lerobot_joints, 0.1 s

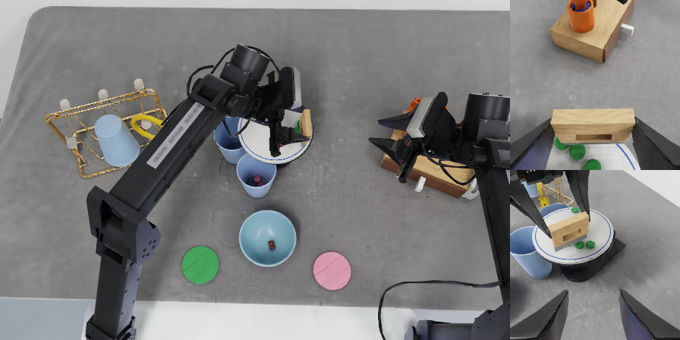R joints -5 86 73 -40 -53 -47, 375 -202 229, 42 76 -50, 87 -49 0, 39. L joints -30 125 121 -52 38 46, 408 -63 194, 5 -75 -66, -100 -5 -3, 58. Camera -2 2 976, 37 3 -93, 2 -100 -2
{"right_j1.pos": -5.1, "right_j2.pos": 86.4, "right_j3.pos": 73.3, "right_j4.pos": -39.7, "right_j5.pos": -53.0, "right_j6.pos": -47.4, "right_grip.pos": 43, "left_j1.pos": -29.9, "left_j2.pos": 125.1, "left_j3.pos": 120.9, "left_j4.pos": -51.7, "left_j5.pos": 38.2, "left_j6.pos": 45.9, "left_grip.pos": 63}

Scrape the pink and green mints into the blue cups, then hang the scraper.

{"right_j1.pos": -5.1, "right_j2.pos": 86.4, "right_j3.pos": 73.3, "right_j4.pos": -39.7, "right_j5.pos": -53.0, "right_j6.pos": -47.4, "right_grip.pos": 44, "left_j1.pos": -29.7, "left_j2.pos": 130.0, "left_j3.pos": 129.3, "left_j4.pos": -59.3, "left_j5.pos": 41.8, "left_j6.pos": 50.8, "left_grip.pos": 18}
